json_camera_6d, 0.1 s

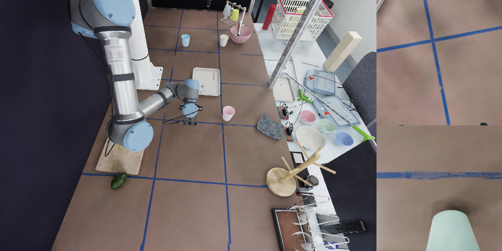R 20 -123 1219, 3 -17 99, -100 -7 2, 73. L 192 -1126 1734, -9 55 83, -23 80 -56, 88. Camera 1004, 2 -56 -83
{"right": {"position": [0.020, -0.123, 1.219], "rotation": [-0.066, 0.984, 0.168, -0.997, -0.070, 0.019], "gripper": 0.073}, "left": {"position": [0.192, -1.126, 1.734], "rotation": [0.968, 0.244, -0.056, -0.233, 0.798, -0.556], "gripper": 0.088}}

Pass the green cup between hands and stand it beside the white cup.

{"right": {"position": [0.035, -0.196, 1.211], "rotation": [-0.064, 0.983, 0.170, -0.997, -0.069, 0.023], "gripper": 0.032}, "left": {"position": [0.192, -1.126, 1.734], "rotation": [0.968, 0.244, -0.056, -0.233, 0.798, -0.556], "gripper": 0.088}}
